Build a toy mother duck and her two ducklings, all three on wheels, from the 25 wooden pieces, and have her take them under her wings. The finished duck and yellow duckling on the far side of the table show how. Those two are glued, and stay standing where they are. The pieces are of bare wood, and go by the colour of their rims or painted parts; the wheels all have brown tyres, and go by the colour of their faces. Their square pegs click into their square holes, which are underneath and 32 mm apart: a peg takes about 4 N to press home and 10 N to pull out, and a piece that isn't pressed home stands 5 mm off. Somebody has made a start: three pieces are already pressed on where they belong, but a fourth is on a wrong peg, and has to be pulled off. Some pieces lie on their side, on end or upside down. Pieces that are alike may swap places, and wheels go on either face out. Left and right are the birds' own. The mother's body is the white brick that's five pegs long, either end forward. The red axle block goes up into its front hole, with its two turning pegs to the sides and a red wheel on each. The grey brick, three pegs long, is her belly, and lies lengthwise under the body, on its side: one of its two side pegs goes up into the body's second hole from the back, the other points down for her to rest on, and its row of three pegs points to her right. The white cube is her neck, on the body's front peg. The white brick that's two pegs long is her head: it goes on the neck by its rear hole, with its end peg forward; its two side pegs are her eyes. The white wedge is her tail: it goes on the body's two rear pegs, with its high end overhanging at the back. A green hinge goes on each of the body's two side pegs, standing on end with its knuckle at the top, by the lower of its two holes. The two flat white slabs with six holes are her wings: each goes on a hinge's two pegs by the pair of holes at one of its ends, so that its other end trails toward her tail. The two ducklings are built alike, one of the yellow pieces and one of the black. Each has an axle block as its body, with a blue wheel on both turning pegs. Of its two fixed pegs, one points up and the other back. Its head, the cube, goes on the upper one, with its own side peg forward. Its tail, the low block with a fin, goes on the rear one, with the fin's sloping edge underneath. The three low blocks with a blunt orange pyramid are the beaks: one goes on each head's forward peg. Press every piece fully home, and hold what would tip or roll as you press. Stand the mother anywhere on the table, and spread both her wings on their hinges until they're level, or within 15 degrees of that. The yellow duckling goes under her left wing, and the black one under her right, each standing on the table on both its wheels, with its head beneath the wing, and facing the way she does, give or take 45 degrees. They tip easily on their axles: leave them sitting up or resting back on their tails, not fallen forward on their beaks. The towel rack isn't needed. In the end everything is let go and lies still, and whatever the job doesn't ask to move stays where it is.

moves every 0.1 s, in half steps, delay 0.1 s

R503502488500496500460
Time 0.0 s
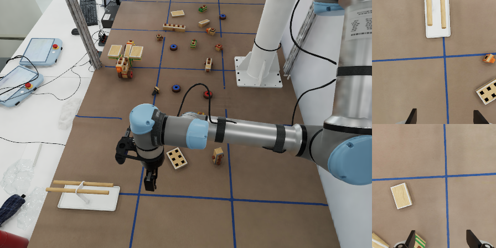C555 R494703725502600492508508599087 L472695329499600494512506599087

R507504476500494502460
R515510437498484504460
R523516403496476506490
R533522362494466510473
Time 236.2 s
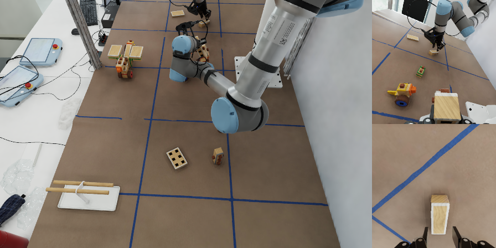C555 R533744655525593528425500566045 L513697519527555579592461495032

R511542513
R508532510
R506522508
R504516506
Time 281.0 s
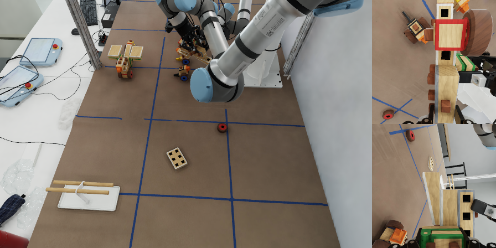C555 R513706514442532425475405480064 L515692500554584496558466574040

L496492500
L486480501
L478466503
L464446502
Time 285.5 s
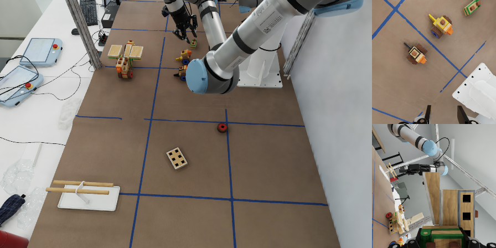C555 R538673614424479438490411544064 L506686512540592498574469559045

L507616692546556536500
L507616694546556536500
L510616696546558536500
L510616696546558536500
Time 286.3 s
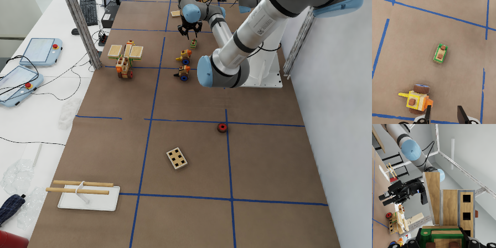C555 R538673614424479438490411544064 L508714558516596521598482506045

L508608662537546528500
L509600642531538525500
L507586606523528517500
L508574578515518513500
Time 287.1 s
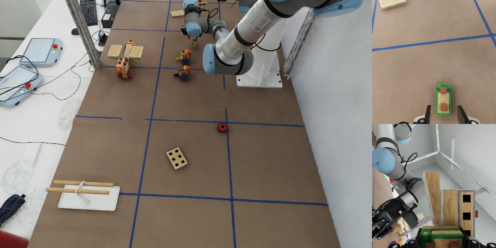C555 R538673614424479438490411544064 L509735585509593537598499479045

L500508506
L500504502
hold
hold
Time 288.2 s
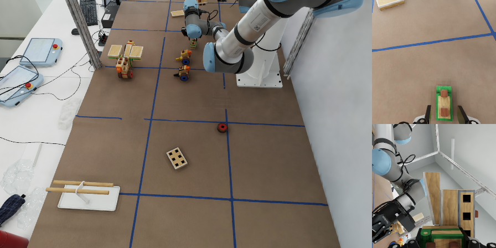C555 R538673614424479438490411544064 L510739587508592538597500478045

L507558526
L505554524
L505550522
L505540516
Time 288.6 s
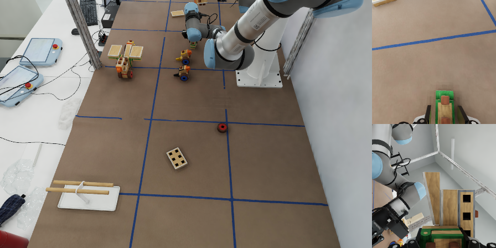C555 R538673614424479438490411544064 L510745590508592538597501477045

L503532514
L502522510
L502514506
L500508504
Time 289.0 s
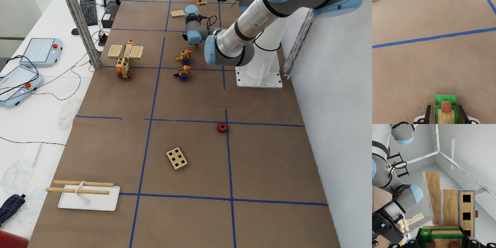C555 R538673614424479438490411544064 L511749591508592538597501477045

L500504502
L500500502500500500460
L500500502500500500460
L500498500500500500460
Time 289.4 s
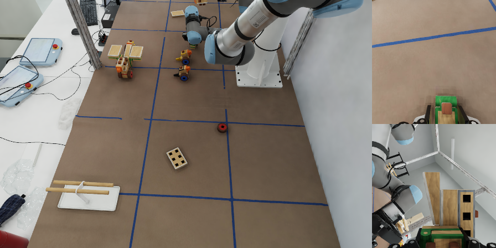C555 R538673614424479438490411544064 L511750592508592538597501477045

hold
L500500500500500500468
L500500500500500500468
L500494500500500500468
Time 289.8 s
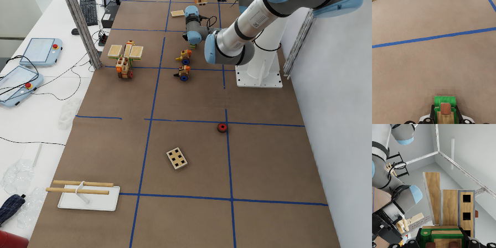C555 R538673614424479438490411544064 L511750592508592538597501477032

L500488500
L500468498
L500450494500498498490
L497422476510478490490
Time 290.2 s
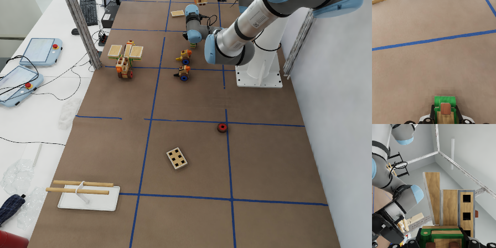C555 R538673614424479438490411544064 L511748592508592538597501477032

L492396462517456479490
R498502490506500504490 L491386442528432465490
R495504480510498510490 L490382426538414452490
R486512451527496523490 L490388414543404440490
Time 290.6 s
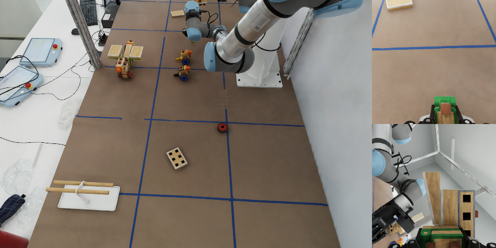C555 R538674613424479438490410543064 L511737589509589545600494492032

R478516425542492534490 L489394406547402430490
R469524393558488547490 L489400402548404420490
R462530370573486559490 L489404400548408414490
R457536354581484564490 L489406398547414406490
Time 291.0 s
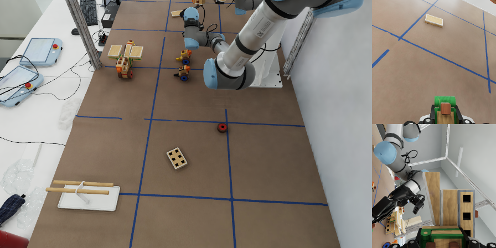C555 R536675605429479433501404529064 L510724579509576565590466528032

R452540344587484568490 L491408396547420400490
R450542340589484570490 L491408394545428392490
R450542338592482572490 L491406392543436388490
R450542340590482572490 L491406390540444382490
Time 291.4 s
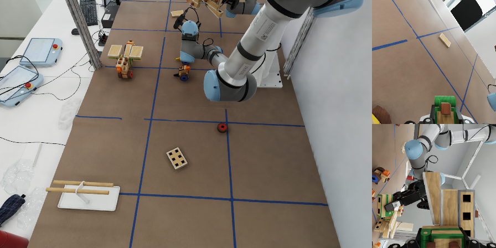C555 R531679587439487422527404495064 L509713568510557582554428543032

R450542342589482570490 L491406388538452378490
R455538360579484564490 L491406390534462372490
R458532376571486557490 L493406390532472370490
R467522403554488543490 L502408408526482375490
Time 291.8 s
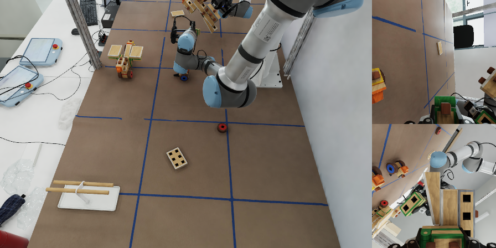C555 R526685568447500415554423465064 L508701556514535592503406535032

R474514427540492532490 L510412423522490379490
R484508453525494521490 L516432455516496409490
R489502473515498513490 L519450483509500439490
R493498486508498508490 L514472499504500466490
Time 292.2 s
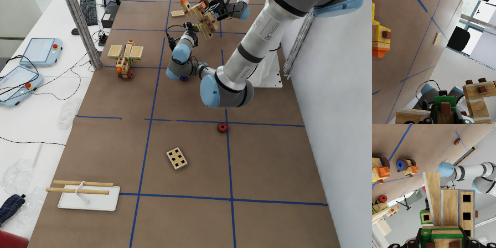C555 R523687559449509414566440455064 L509691547522517596456414525032

R496496492 L510484508503500482490
R498496496 L506492506502500492490
R498496498 L504498506
R498496498 L502500502
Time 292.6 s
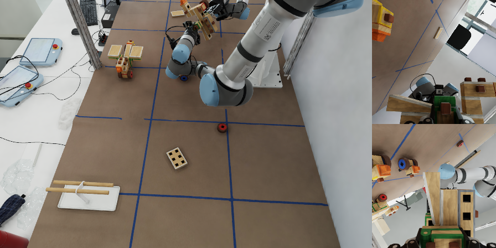C555 R522687558450510414568443454064 L511688547523513596447419524032

hold
hold
hold
hold
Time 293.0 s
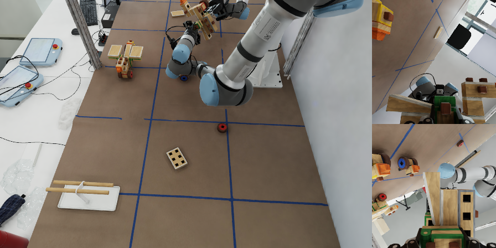C555 R522687557450510414568443454064 L511688547523512596446419523032

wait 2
L502500502
L504498504498500502490
L504498504498500504490
L506496506498500506490
L506498504496500506490
L504500504
L504500504
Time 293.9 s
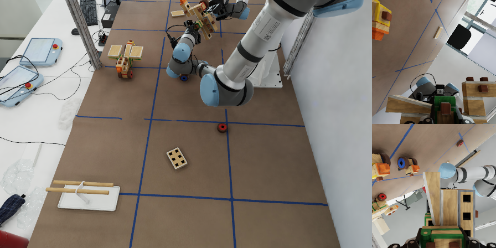C555 R522687557450510414568443454064 L512687548523514596448418524032

L504500504
L504500502
L504500502
L504500504
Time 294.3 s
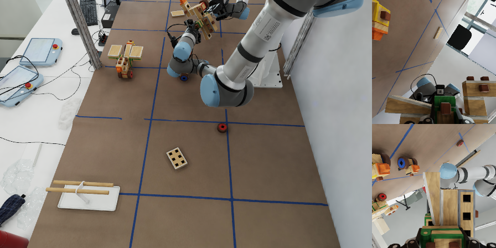C555 R522687557450510414568443454064 L512687548523515596449418525032

L504500504
L506500506
L504500506
L504500506
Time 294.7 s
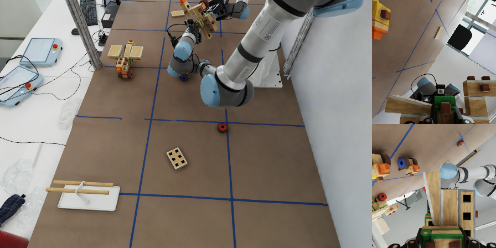C555 R522687557450510414568443454064 L513687549523515596449418525032

L504498506
L504498506
L504498508
L504498508
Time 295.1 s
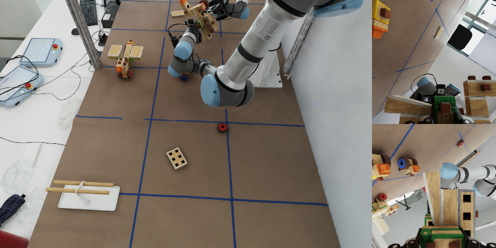C555 R522687557450510414568443454064 L513688549523515596449418525032

L504498508
L504498508
L504496508
L504498506
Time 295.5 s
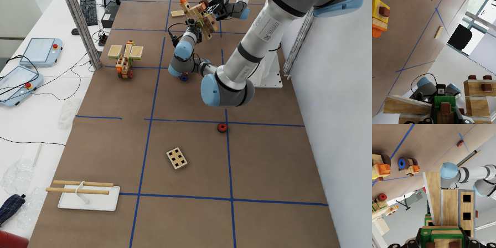C555 R522687557450510414568443454064 L514688550523515596449418525032

L502498506
L502498506
L502498504
L502498504
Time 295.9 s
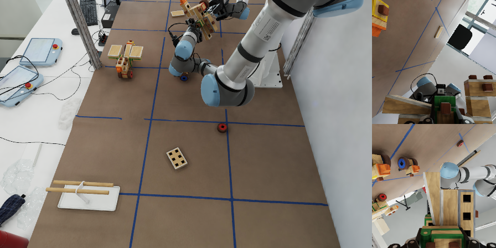C555 R522687557450510414568443454064 L514687551523515596449418525032

L502498504
hold
L500500500
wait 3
L500500500500496500490
L500500498500494500490
L500500500500494500490
L502500500
hold
hold
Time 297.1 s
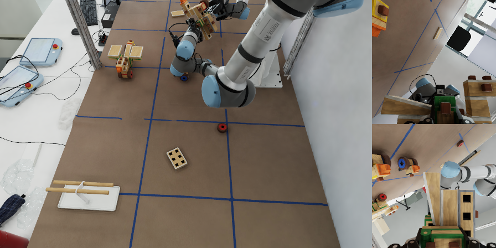C555 R522687557450510414568443454064 L514687551521515597448418524032

L502500502
L504500502
L504500502
hold
L500500500
hold
L500500498
L498500496
hold
R500500500500500500514
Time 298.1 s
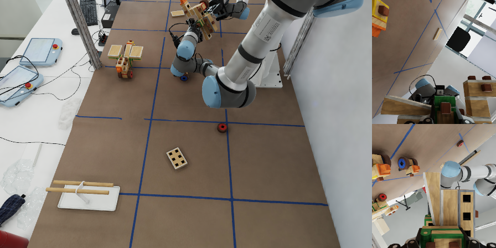C555 R522687558450510414568443454064 L514687551520515597448418523032

R500500500498500500513
R500500500498500500513
R500500502498500500513
R502500504500502500511
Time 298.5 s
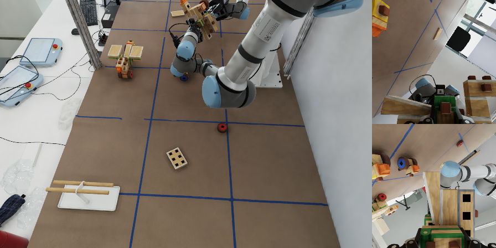C555 R522687557450509414568443454077 L514688551520515597448418524032

R504500508
R511500517
R517498529
R526496545
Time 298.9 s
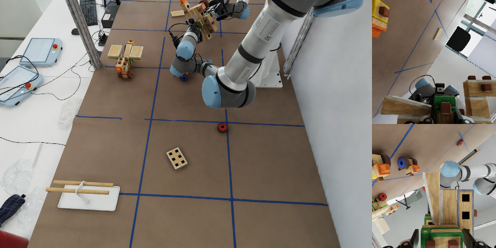C555 R523687558449509414568443454077 L513687551520515597448418523032

R535492558
R537492562 L500502490498498500490
R537492564 L497504480494498502490
R531494555 L491510448486496505490
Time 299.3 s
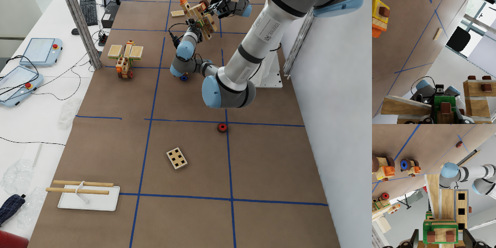C555 R526686564449510414568443453077 L513687550520515597448418524032

R526494545 L484514421478496509490
R517496529 L478520387469494512490
R511496517 L473524361463492514490
R506498510 L470526343459490514490
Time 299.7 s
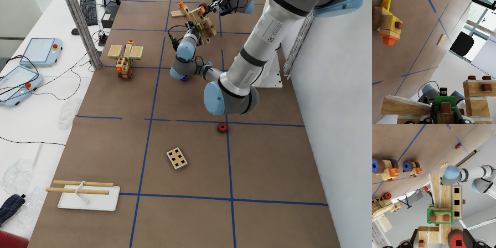C555 R529686570449510414568443453077 L512689542518523596450418529032

R504498506 L470526333455490514490
L470526329455490516490
L469526325453490516490
L467528325453490516490
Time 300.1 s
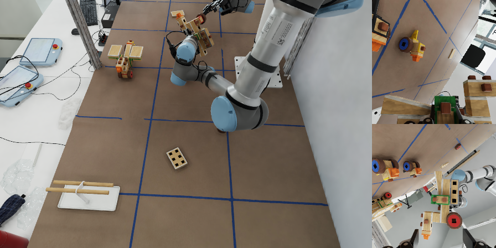C555 R530685571449510414568443453077 L508693523512541590454422542032

L467528325453490516490
L467528323453490516490
L469528323453490516490
L469526323453490516490
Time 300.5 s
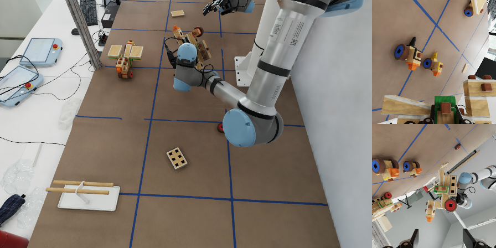C555 R530685571449510414568443453077 L503697499503561579457429556032

L469526323453490516490
L469526323453490514490
L467526323453490514490
L467528323453490516490
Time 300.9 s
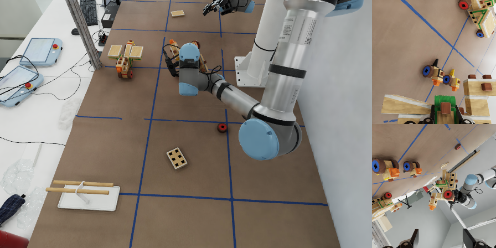C555 R530685571449510414568443453077 L499700480497573568459437566032

L467528321453490516490
L467528321453490516490
L467526321453490516490
L467526321453490516490
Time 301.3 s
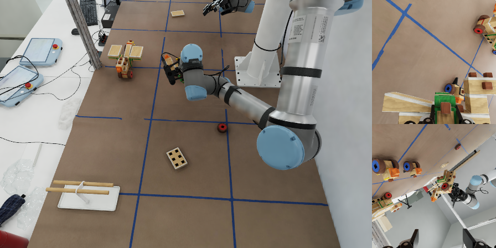C555 R530685571449510414568443453077 L495703459488585552460448576032

L467526321453490516490
L467526321453490516490
L469526321453490514490
L469524321453490514490
